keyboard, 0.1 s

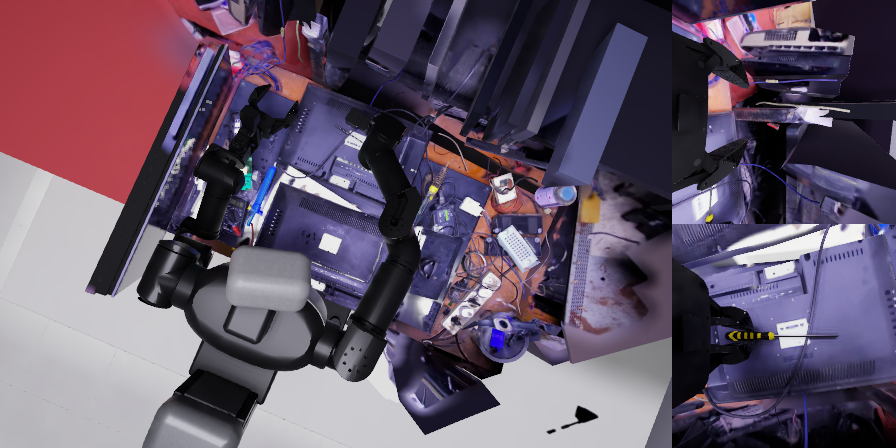R 145 1395 306, 0 100 0, 54 0 84, 20. L -155 1252 463, 50 30 82, 86 -1 -52, 92. Camera 1462, 0 100 4, 100 0 0

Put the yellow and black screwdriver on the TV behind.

R> z14
